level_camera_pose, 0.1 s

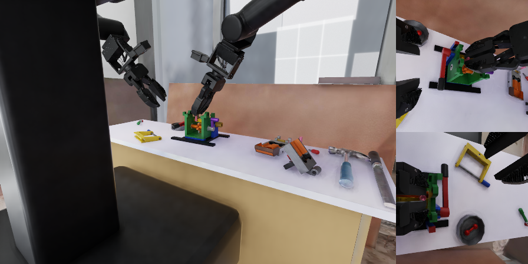R -3 123 809, -45 85 27, 52 1 86, 10. L -150 84 822, 63 77 10, -30 37 -88, 40. Camera 231, 0 25 97, 100 0 0
R499531452455585527552501586010 L462521455563577510470537412040

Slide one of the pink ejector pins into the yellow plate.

R500531453455585527552500586000 L462521455563577510470537412041
